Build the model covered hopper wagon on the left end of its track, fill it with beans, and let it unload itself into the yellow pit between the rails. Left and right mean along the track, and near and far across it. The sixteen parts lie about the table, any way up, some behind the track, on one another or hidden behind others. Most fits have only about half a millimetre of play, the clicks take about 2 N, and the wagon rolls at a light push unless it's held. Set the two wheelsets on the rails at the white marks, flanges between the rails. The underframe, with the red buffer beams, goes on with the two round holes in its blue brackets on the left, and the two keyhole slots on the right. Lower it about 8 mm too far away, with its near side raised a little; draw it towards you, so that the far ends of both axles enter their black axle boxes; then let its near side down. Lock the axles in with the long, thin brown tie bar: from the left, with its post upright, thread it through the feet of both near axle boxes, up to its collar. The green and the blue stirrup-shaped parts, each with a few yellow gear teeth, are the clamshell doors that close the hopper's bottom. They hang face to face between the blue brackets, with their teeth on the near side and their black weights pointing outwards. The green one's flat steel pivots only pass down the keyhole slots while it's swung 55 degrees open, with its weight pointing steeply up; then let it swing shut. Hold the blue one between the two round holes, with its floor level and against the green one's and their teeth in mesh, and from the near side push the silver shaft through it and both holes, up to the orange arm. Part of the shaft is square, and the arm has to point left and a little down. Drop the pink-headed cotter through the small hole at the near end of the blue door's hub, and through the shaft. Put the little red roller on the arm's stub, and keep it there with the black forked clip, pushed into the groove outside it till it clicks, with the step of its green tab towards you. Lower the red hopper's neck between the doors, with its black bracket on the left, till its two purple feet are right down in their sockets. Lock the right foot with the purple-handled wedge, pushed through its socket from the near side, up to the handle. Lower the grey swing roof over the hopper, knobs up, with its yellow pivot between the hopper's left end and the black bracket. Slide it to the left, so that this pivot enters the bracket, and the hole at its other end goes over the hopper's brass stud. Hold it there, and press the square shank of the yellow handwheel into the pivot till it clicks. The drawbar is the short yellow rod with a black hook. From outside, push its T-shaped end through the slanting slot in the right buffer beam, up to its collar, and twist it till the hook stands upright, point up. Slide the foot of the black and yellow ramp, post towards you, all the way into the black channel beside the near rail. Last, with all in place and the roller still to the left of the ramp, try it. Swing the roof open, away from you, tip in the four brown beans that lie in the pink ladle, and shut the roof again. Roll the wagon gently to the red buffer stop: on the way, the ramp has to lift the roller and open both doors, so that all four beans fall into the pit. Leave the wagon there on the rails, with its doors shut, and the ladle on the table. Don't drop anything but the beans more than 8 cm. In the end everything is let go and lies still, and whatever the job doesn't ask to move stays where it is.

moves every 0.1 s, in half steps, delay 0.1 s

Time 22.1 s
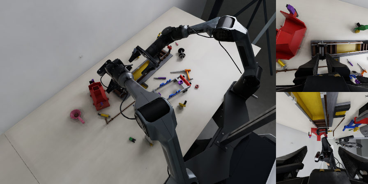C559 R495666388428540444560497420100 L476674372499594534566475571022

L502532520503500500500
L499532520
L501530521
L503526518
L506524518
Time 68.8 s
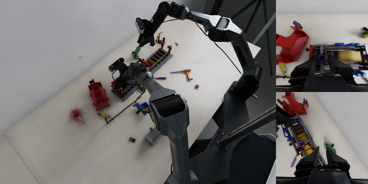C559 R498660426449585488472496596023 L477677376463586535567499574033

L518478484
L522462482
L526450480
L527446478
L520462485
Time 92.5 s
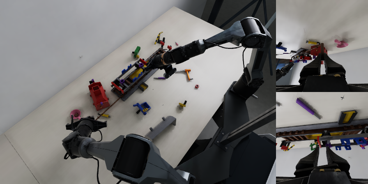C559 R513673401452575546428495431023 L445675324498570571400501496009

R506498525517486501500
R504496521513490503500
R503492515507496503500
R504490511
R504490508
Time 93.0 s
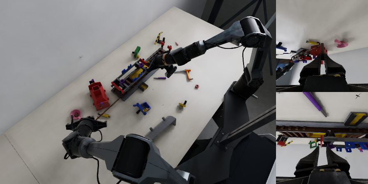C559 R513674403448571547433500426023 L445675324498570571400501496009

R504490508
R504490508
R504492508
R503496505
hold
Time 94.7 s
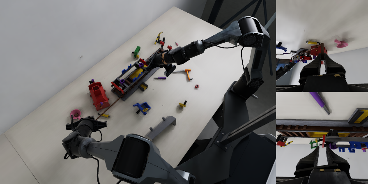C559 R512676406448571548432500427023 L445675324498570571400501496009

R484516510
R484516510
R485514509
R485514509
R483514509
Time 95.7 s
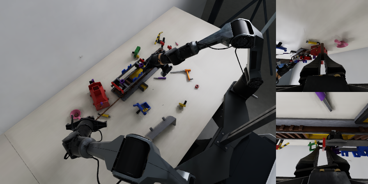C559 R509680410448571548432500427023 L445675324498570571400501496009

R492508504
R493504502
R494504501
R494504501
R494504501
R494504501
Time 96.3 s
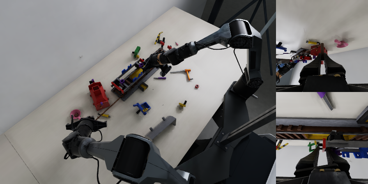C559 R508681410448571548432500427023 L445675324498570571400501496009

R497502500
hold
hold
hold
R500500500500500500477
R500502500500500500477
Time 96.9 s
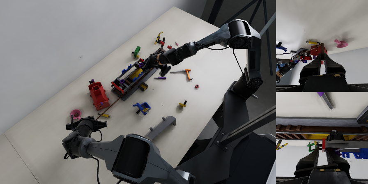C559 R508681410448570548432500427009 L445675324498570571400501496009

R500502500500500500491
R500500500500500500495
R500502500500500500495
R500500500500500500495
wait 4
L503500505
L508500509
L510500510
L512500514
L513500516
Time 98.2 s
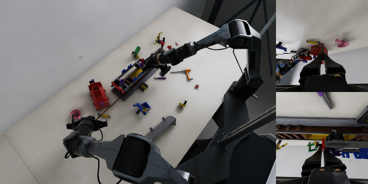C559 R508681410448570548432500426006 L446675325498570571400501496009

L513500516
L514500514
L514500514
L513500513
L513502516
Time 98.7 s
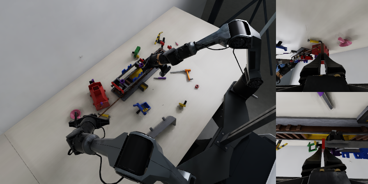C559 R508681410448570548432500426006 L447675327497570571400501496009

L516502518
L518502519
L518502519
L516502518
L516502518
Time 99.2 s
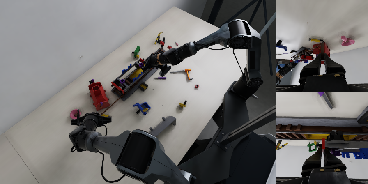C559 R508681410448570548432500427006 L449675329497570571400500496009

L516502518
L516502518
L516502515
L516502515
L516502518
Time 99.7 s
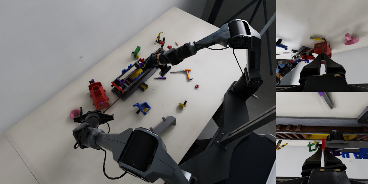C559 R508681410448570548432500427006 L452675332497570571400500496009

L516502518
L516502518
L517502517501500498492
L516502515
L516502515
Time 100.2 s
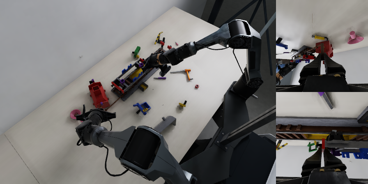C559 R508681410448570548432500427006 L454675335497570571400501496009

L516502518
L516502518
L516502518
L517500517
L516500515
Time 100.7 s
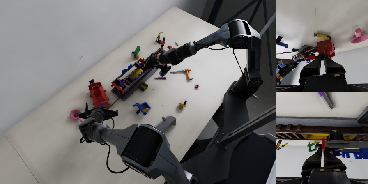C559 R508681410448570548432500427006 L456675337497570571400500496009

L517502517
L517502517
L516502515
L517502517
L517502517501500496492
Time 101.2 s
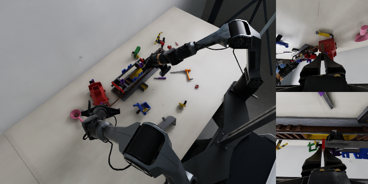C559 R508681410448570548432500427006 L458675339497570571400500496009

L517502517
L517502517
L519502518
L517502517
L519502518
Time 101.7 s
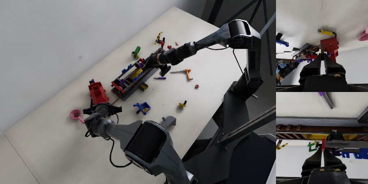C559 R508681410448570548432500427006 L460675341498570571400500496009

L519500518
L517500517
L517500517
L517500517
L517500517
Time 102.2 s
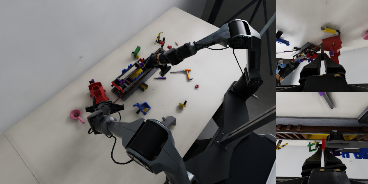C559 R508681410448570548432500427006 L462675344498570571400501496009

L517500517
L517500517
L519500515
L517500517
L517500517
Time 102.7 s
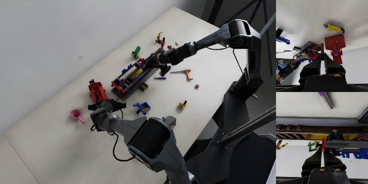C559 R508681410448570548432500427006 L464675346498570571400501496009

L517500517
L517500517
L517500517
L517500517
L517500517
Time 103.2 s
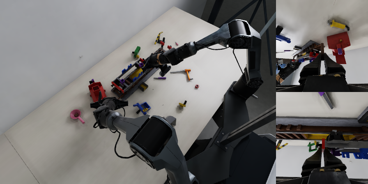C559 R508681410448570548432500427006 L467675349498570571400501496009

L517500517
L516500515
L514500511
L509500507
L508500506
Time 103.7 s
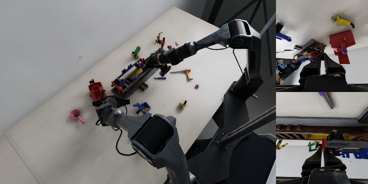C559 R508681410448570548432500427006 L468675351498570571400501496009

L506500505
L506500505
L507500503
L506500502
hold
hold
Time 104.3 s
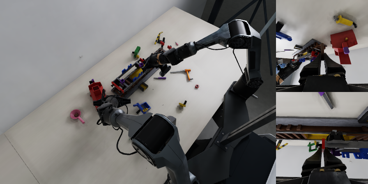C559 R508681410448570548432500427006 L469675351498570571400501496009

hold
hold
L505500504
L508498509
L508498509
L505500507
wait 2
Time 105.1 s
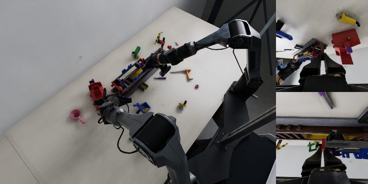C559 R508681410448570548432500427006 L470675352498570571400502496010

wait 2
L503498505
L508498509
L508498509
L510498510502502501491
L511498512
L510500510
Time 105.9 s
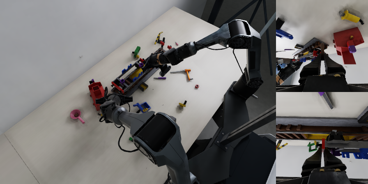C559 R508681410448570548432500427006 L471675354498570571400501496010

L510500510
L510500510
L508500509
L508500509
L510500510
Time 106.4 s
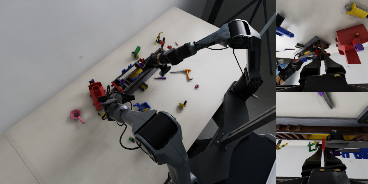C559 R508681410448570548432500427006 L473675356498570571400501496010

L508500509
L510500510
L510500513
L510500510
L508500512
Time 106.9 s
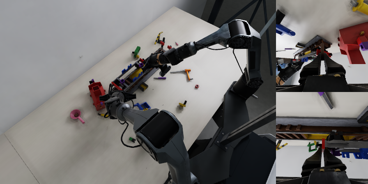C559 R508681410448570548432500426006 L475675358498570571400501496010

L510500513
L508500512
L507500508
L503500505
L503500505
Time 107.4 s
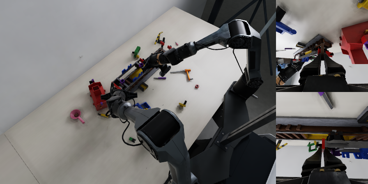C559 R508681410448570548432500427006 L476675359497570571400500496009

L503500505
L503500505
L503500505
L503500505
L503500505
L502500504
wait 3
L502500501500500500514
L502500501500500500514
L502500501500500500511
L493504492
L488504490
L489504491
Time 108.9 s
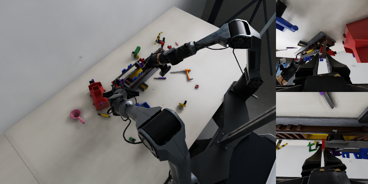C559 R508681410448570548432500427006 L479674361499569572400501498022

L490500484
L490494477
R500500500500500500519 L493482467
R500500500500500500519 L497468462
R504496495501500498513 L502458458
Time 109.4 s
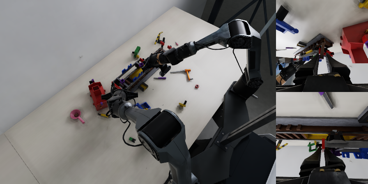C559 R508681410448570548432499427017 L477674358498570572400502495022

R509490489 L505456455
R509490489 L506470467
R517480488 L503484480
R523474490 L503494490
R526474490 L503496493
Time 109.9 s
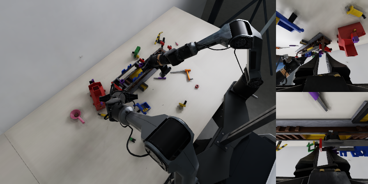C559 R508680408447571547432497427024 L477668353498569572400502495022

R525476492504498495500 L503496493
R524480496504498495500 L502496494
R522482497504500495500 L501498496
R521484499507500495500
R522484497507500495500
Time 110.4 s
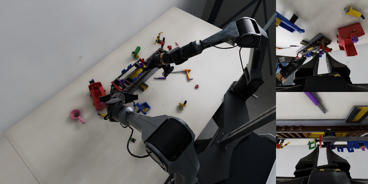C559 R511676405447571546432496427024 L477667352498570572400501496022

R522484497507498495500
R518488499505498497500
R515492504504500495500
R512494504504500495500
R511494506505500497500
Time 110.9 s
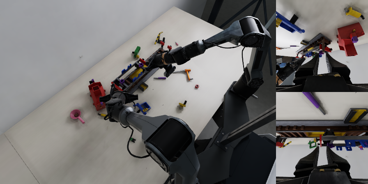C559 R512674404447571546432497427024 L477667352498570572400501496022

R509494507505500497500
R509494507505500497500
R508494506505498497500
R506498505
R503500502
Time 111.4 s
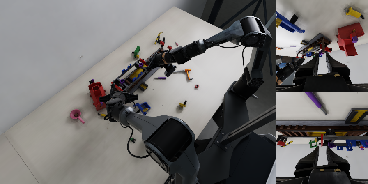C559 R513673404448571547432499427024 L477667352498570572400501496022

hold
hold
hold
R498492509492514507538
R498484516483526515538
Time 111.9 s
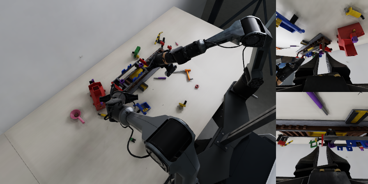C559 R513674404448571548432499427038 L477667352498570572400501496022

R495480519475536521524
R491476521472540526505
R490476522473542527500
R490478522473542527500
R490480522472542526500
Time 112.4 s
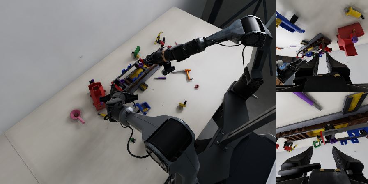C559 R513671407450571549420482443061 L477667352498570572400501496022

R490484522472542526500
R490488522472542526500
R491492521472542526500
R491496521470542525500
R491498521470542525500
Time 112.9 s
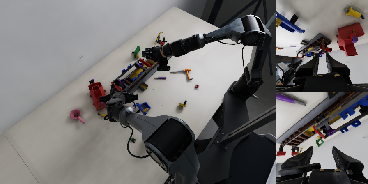C559 R511667410452572550413460473061 L477667352498570572400501496022

R490498522470542525500
R488500521470542525500
R488500521470542525500
R488502521470542525500
R489502520470542525500
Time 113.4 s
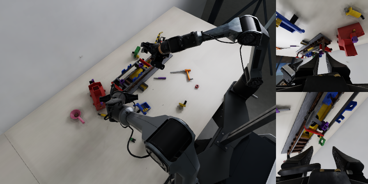C559 R509665414454573550417445505061 L477667352498570572400501496022

R489502520470542525500
R489504520472542526500
R488504521472542526500
R490504522472542526500
R488504521469542526500
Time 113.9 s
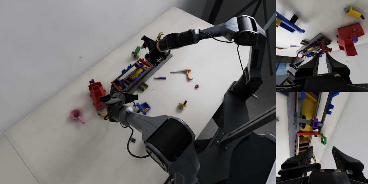C559 R508665417457575550431437535061 L477667352498570572400501496022

R488506521469542526500
R488506521470542527500
R488506521472542526500
R488508521472542526500
R488508521472542526500
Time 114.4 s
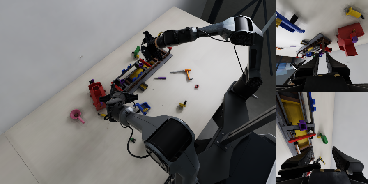C559 R506665421458577548452436559061 L477667352498570572400501496022

R488508521472542526500
R488508521470542527500
R487510520470542527500
R487510520470540527500
R487512520472540526500
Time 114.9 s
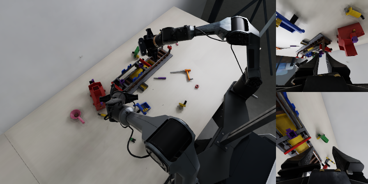C559 R505666425459578546483443581061 L477667352498570572400501496022

R485510522470540527500
R484510520470540527500
R484510520470540527500
R484512520472540529500
R484514520473540527500
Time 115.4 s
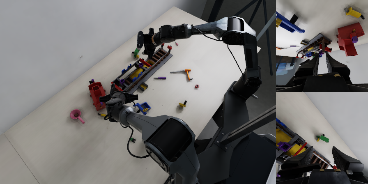C559 R504668428459580544510456589061 L477667352498570572400501496022

R484514520474538526500
R482508516480528522500
R483508515483524522500
R483508515484524520500
R482510516483524522500
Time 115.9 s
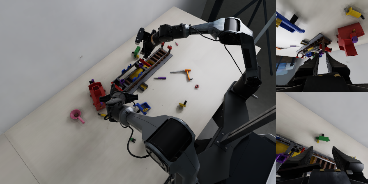C559 R503671431459581542535471589061 L477667352498570572400501496022

R482510513485520519500
R483504509490512515500
R484500507494508511500
R483496505497504510500
R485496506497504510500
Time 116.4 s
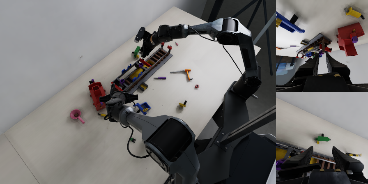C559 R503673432459581541543477588061 L477667352498570572400501496022

R486496504498502509500
R486498504498502509500
R489498504498502506500
R492498504
R496498502
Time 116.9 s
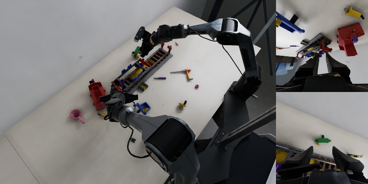C559 R502673433457580541544480587061 L477667352498570572400501496022

hold
hold
hold
R493510509
R485520516
R478528521501500498500
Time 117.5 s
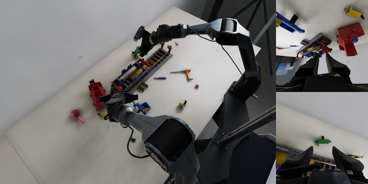C559 R500673434456580541545480587061 L477667352498570572400501496022

R478530521
R485522516
R490518512
R491516511
R493516509
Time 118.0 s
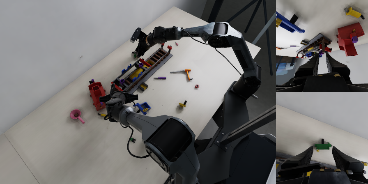C559 R496678437456580541546481587061 L477667352498570572400501496022

R498512506
R499512504
R498512506
R497514507
R498516509
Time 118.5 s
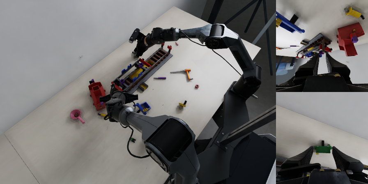C559 R494680438455580541546481587061 L477667352498570572400501496022

R502514507
R505508504
R507504501
R506502499
R506502499
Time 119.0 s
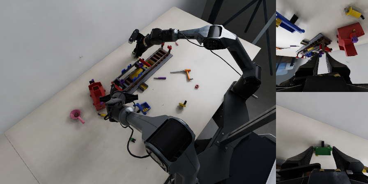C559 R494682439456580541546481587061 L477667352498570572400501496022

R506502499
R506502499
R506500499
R503500500
hold
hold
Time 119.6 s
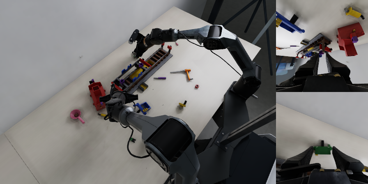C559 R494683439457580541545480587061 L477667352498570572400501496022

hold
R498498499500498500460
R498498499500498500460
R498498499500500500460
R500498500500500500460
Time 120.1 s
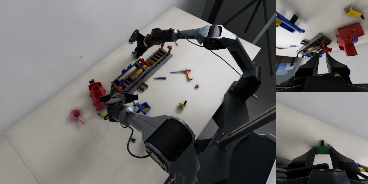C559 R494683439457580541544479587044 L477667352498570572400501496022

R500498500500500500460
R500498500500500500460
R500490500
R501480498
R501460498
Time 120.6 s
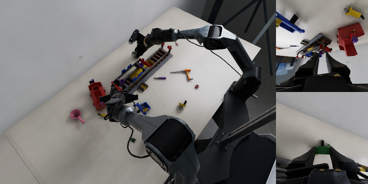C559 R495682439458581541544479587044 L477667352498570572400501496022

R500440500
R497422500
R496410499
R496434499
R497460500
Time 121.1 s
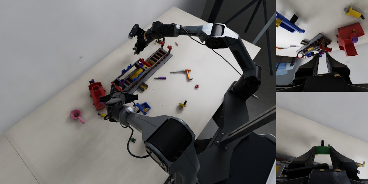C559 R495671439458581541545480587044 L477667352498570572400501496022

R498482499
R498490499
R497490500
R497490500
R497490500
R497490500
R497492500
R498494499
